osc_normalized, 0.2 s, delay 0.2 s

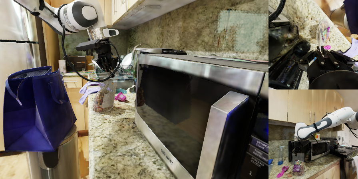R 764 85 176, 27 -11 -96, -17 97 -16, 13. Camera 325 -487 307, 70 66 -27, 69 -72 4

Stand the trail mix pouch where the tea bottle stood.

[0.001, 0.000, -0.006, 0.000, 0.000, 0.000, 1.00]
